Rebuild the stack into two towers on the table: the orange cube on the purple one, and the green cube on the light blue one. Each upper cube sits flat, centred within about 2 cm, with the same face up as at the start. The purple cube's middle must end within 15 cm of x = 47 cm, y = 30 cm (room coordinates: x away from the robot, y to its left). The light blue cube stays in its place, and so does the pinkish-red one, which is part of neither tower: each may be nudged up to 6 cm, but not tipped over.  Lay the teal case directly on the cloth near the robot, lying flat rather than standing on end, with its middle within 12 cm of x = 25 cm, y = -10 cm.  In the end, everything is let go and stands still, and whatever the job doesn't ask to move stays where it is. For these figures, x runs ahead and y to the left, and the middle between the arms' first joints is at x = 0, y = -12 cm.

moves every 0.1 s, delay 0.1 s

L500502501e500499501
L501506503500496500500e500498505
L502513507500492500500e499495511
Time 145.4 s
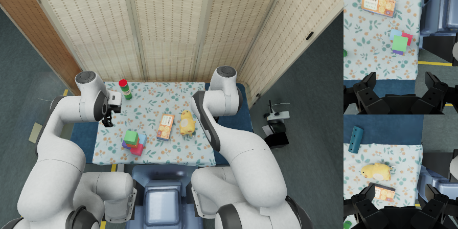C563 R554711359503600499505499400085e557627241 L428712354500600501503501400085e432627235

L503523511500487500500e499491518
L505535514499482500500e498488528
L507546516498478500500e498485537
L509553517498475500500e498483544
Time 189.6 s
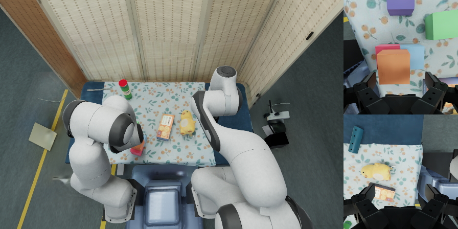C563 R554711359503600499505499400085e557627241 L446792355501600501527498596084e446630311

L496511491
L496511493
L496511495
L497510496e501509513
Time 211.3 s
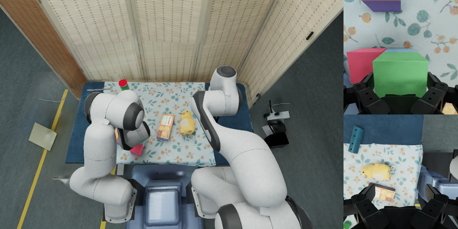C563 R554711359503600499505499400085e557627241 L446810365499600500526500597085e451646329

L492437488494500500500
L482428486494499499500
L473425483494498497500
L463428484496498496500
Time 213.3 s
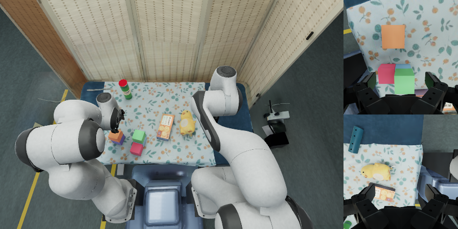C563 R554711359503600499505499400085e557627241 L422769368500600500526500597085e428621291

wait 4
R500500502e500499502
R501501508e499496509
R502502518500501500500e499491520
R504504531500502500500e498485535
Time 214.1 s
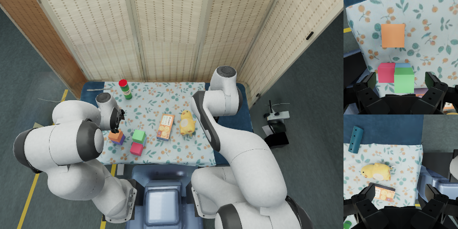C563 R554711359503600499505499400085e557627242 L423768368500600500526500597085e427621290

R506507546500504501500e498480553
R510513560499505501500e497476572
R513521572498507501500e498475588
R516530581497508501500e500479602
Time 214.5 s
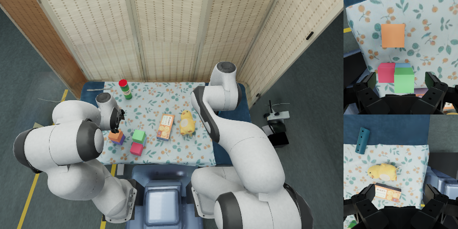C563 R555712369503600502503502400085e556623251 L423768368500600500526500597085e427621290

R519540588497508502500e502485613
R522550593497509502500e505495620
R525561595497509502500e508506624
R527572594498510502500e511518625
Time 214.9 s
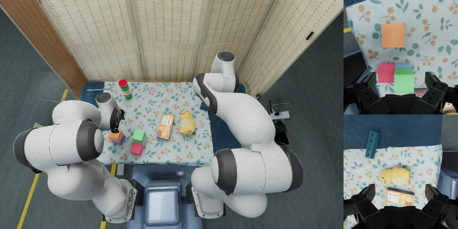C563 R559721391502600502497502400085e556619277 L423768368500600500526500597085e427621290

R529582591498510502500e513531623
R531592586498510501500e516543619
R533600579499510502500e518554612
R533606571499510502500e521564604
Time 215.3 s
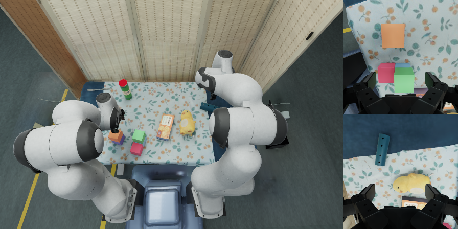C563 R568744414501600500489500401085e559626309 L423768368500600500526500597085e427621290

R533610562500510502500e522571594
R531611552500510502500e522576582
R529609543501510502500e521579571
R526604534501509502500e520578559
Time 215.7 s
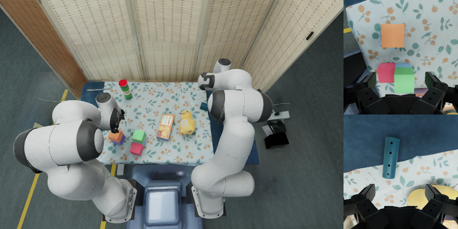C563 R577775428501600499482499402085e564643334 L423768368500600500526500596085e427621290

R523596527501509501500e518574548
R520585521501508501500e516568537
R517571516502507501500e514559528
R514555513502506501500e511547520
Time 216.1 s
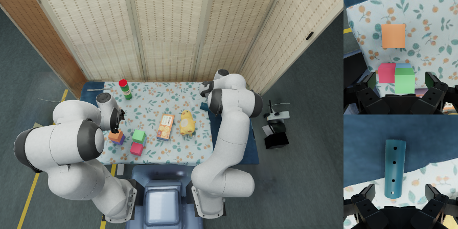C563 R583803433501600498476498403085e568662348 L422769368500600500526500596085e427621291

R511537511502505501500e508534513
R507520511502504501500e506521507
R505509511502504501500
R503504509502503501500
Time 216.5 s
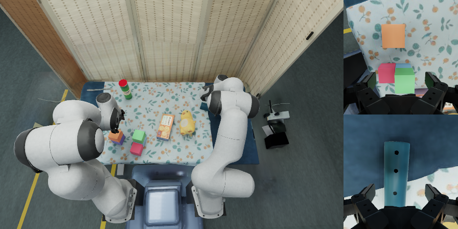C563 R586814434501600498474498403085e570672352 L422769368500600500526500596085e427621291

R503503507502503501500
R502504505501503501500
R502505505501503501500
R502505504501503501500
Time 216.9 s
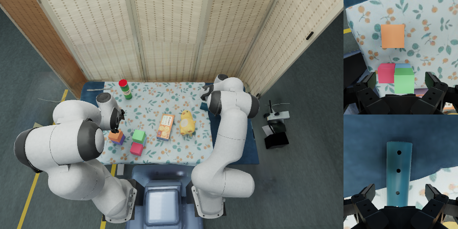C563 R586814435501600499473499404085e570672352 L422768368500600500527500596085e428621291

R501505504
R500504503
R499502502
R498501501
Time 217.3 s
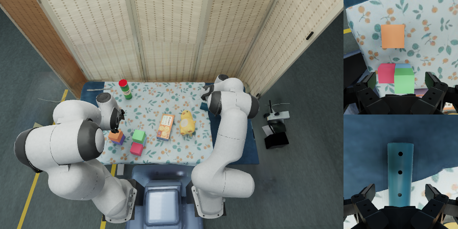C563 R587815436501600499471500404085e570673353 L422768368500600500526500596085e428621291

R498499500
hold
hold
hold
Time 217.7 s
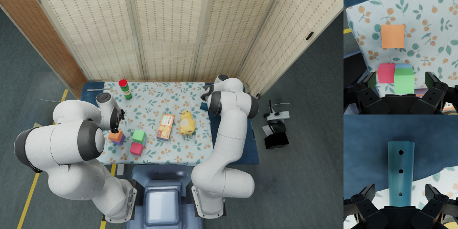C563 R586815436500600500471500404085e571674353 L422768368500600500526500596085e428621291

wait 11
R500507500
R501515501501499500500
R501522501501500500500
R501529502501501500500
R501531502
R502530504
R502528506
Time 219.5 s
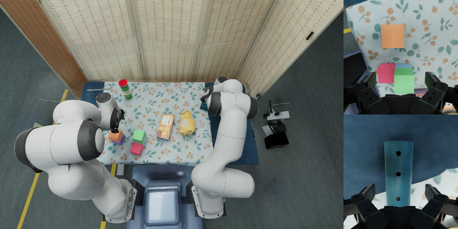C563 R586820435500600500471500404085e571677354 L422768368500600500526500596085e428621291

R502526508
R502524508
R501522508
R501520508
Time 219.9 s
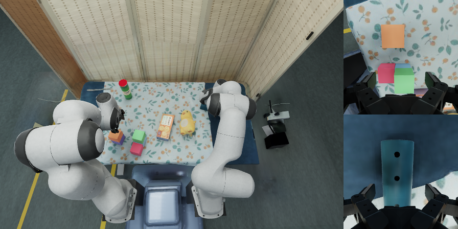C563 R586826434500600500470500404085e571681355 L422768368500600500526500596085e428621291

R501519508
R501518507
R501519507
R501517506
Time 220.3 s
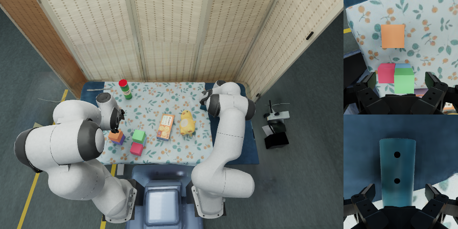C563 R586829435500600500470500404085e571684355 L422768368500600500526500596085e428621291

R501514506
R501512506
R501510506
R501509506500501500500
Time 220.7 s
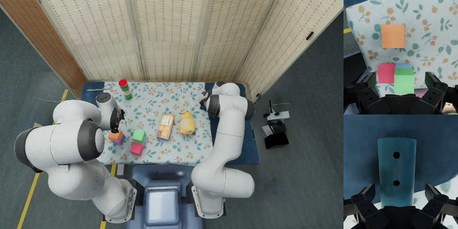C563 R586830435500600500470500404085e571685356 L422768368500600500526500596085e428621291

R501509506
R501509505
R501507503
R500504501
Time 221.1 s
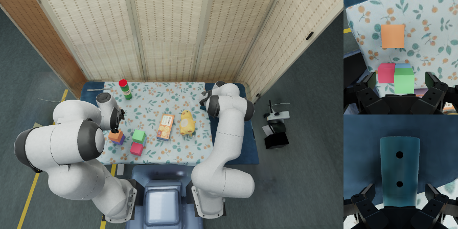C563 R587832436500600501470501405085e571687356 L422768368500600500526500596085e428621291

hold
R500498499
R500497498
R500497498
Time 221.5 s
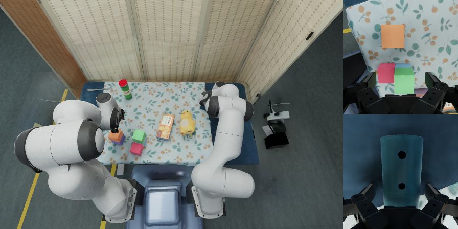C563 R587833436500600501469501405085e571689356 L422768368500600500526500596085e428621291

R500497498
R500497498
R500497498
R500497498
R500497498
R500497498
R500497498
R500497498
R500498498
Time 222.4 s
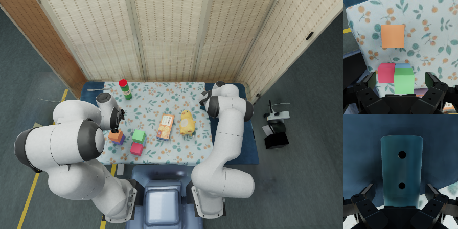C563 R587833436500600500469500405085e571689356 L422768368500600500526500596085e428621291

R500499498
R500500497
R500500497
hold
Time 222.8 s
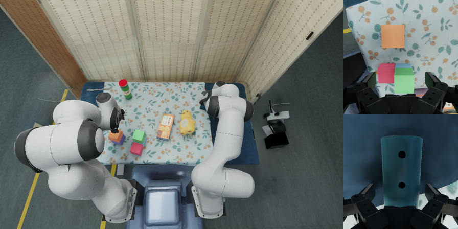C563 R587833436500600500469500405085e571688356 L422768368500600500526500596085e428621291

hold
hold
hold
hold
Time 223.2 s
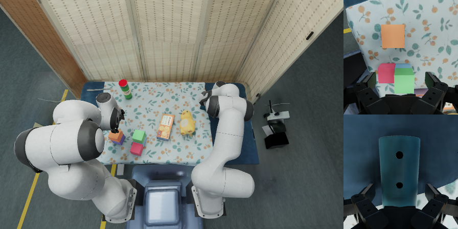C563 R586832436500600500469499405085e571688356 L422768368500600500526500596085e428621291

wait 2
R500501501500500500460
R500500501500500500460
R500500501500500500460
R500500501500500500460
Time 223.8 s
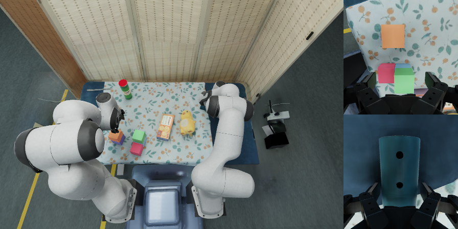C563 R586832436500600500469500405062e571688356 L422768368500600500526500596085e428621291

R500500501500500500460
R500501501500500500460
R501486501501500500460
R501472501
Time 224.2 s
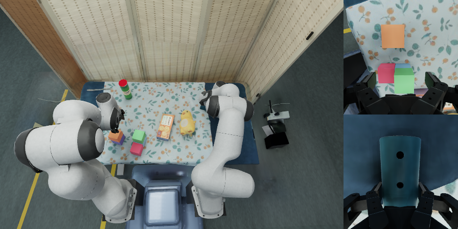C563 R586832436500600500469500405055e571687356 L422768368500600500526500596085e428621291

R501452492502498500490
R501436483502497499490
R496431466502495499490
R492431453502493499490
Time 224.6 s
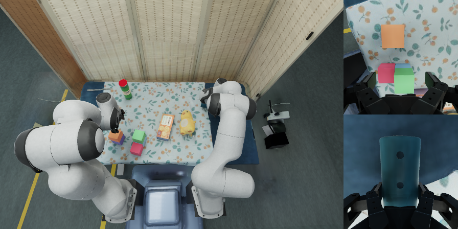C563 R587821436500600502469502405055e571678354 L422768368500600500526500596085e428621291

R483440441501492500490
R476448433501491500490
R471461437500491500490
R468470443501492500490
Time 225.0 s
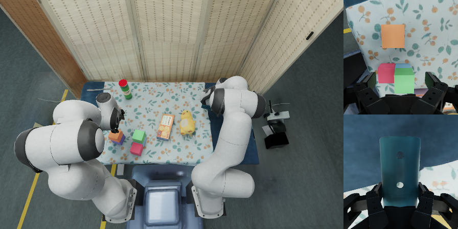C563 R583805422500600503473503404055e569658345 L422768368500600500526500596085e428621291

R468476451501492499490
R477483468501493499490
R476486471501493499490
R474488472501493499490
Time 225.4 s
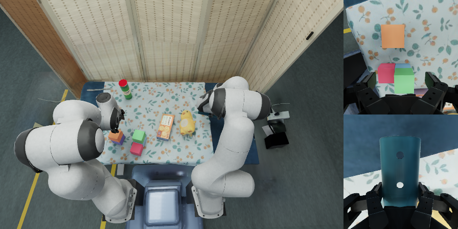C563 R575799408500600503476503403055e566647338 L422768368500600500526500596085e428621291

R470489469501493499490
R475490476501494499490
R472491475502494499490
R470491475502495499490
